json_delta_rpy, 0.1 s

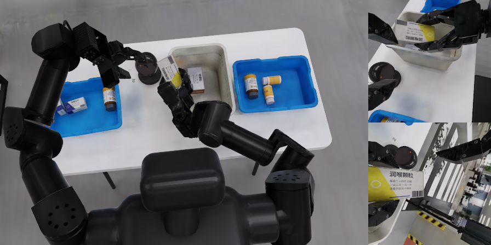R 530 -11 257, 92 11 -37, 24 -91 33, 58. L 539 107 304, 7 -46 -89, -21 86 -46, 67. Camera -43 -14 1296, 35 -2 -94, -10 -100 -2

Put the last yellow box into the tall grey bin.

{"right": {"position": {"x": 10.6, "y": -17.4, "z": -7.5}, "rotation": {"roll": 2.6, "pitch": 4.7, "yaw": -3.1}, "grip": 0.16}, "left": {"position": {"x": 1.2, "y": 14.8, "z": -19.6}, "rotation": {"roll": 1.4, "pitch": -1.6, "yaw": -0.2}, "grip": 0.61}}
